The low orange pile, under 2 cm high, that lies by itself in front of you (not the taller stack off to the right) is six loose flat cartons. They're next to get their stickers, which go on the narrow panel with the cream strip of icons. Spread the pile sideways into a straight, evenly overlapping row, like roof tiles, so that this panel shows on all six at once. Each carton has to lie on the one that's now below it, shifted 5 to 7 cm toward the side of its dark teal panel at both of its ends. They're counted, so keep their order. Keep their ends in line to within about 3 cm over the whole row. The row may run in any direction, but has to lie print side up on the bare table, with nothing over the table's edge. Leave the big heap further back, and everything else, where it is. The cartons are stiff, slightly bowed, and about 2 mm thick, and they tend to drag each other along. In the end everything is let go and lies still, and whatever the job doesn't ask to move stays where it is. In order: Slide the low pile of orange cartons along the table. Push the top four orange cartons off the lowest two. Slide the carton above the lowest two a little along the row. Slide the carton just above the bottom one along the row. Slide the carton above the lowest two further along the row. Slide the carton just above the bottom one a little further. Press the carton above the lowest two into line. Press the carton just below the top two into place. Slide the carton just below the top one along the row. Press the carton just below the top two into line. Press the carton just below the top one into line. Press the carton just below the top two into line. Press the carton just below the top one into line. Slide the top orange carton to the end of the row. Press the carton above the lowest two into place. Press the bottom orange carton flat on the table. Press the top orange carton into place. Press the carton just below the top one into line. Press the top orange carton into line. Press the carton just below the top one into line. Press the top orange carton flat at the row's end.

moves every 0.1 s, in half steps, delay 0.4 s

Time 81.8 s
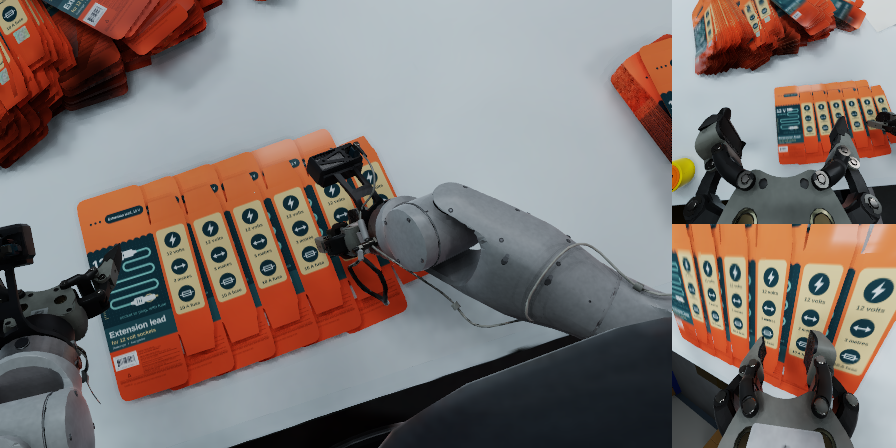C576 R501761309454587516582535546055e597692260 L422705291482562576597500523120e429679164

R586508484
R555508489e536494475
R522510497e508504484
R501504498
R499504497
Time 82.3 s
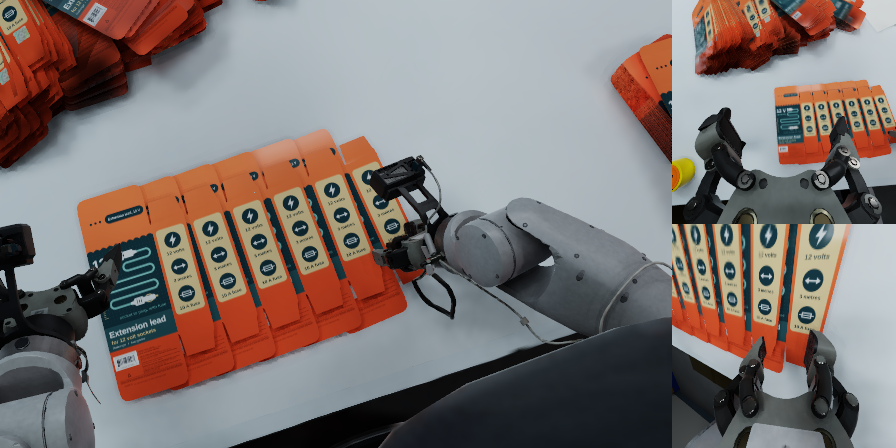C576 R521762305454587516582535546055e614690254 L422705291482562576597500523120e429679164

R492504493
R483502488
R485502488
R490500492
R495500496
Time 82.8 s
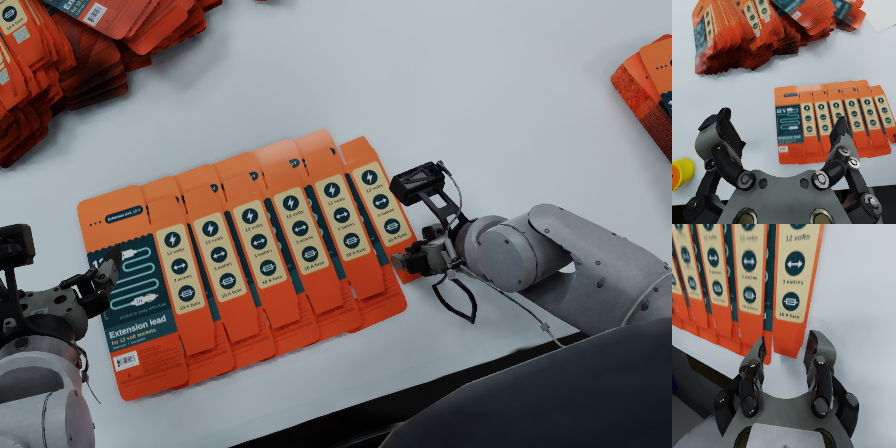C576 R525764304454587516582534546055e618690251 L422705291482562576597500523120e429679164

hold
hold
hold
L508528471494502494460
L514556441488504487460
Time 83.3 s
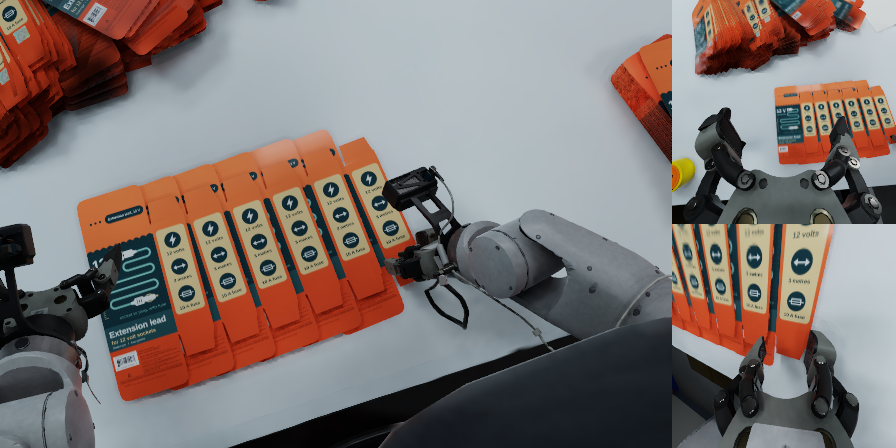C576 R523764303454587516582534545055e617690251 L422705291482562576597500523120e429679164

L516584419481504483460
L516594410478506479467
L515606410476506477479
L511610415474504476491
L511608427473504476500
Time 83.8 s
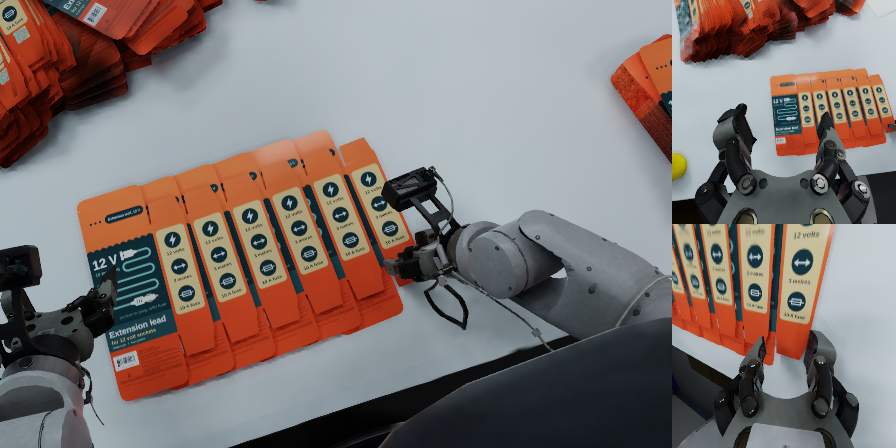C576 R523764303454587516582535545055e616690250 L425713283488567573598495521082e431677159

L508604439474506476500
L506596458476506477500
L502586471478506479500
L500568487481506483500
L498558493484504484500
